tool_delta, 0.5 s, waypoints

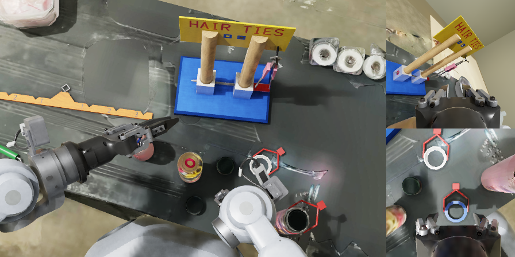R 97 1097 45, 3 100 3, 64 0 -76, 76. L -43 815 199, 82 34 45, 50 -81 -29, 29. Camera 1134, 0 98 22, 100 0 0

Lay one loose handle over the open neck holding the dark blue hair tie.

R500501531500500500499 L500500500500500500501
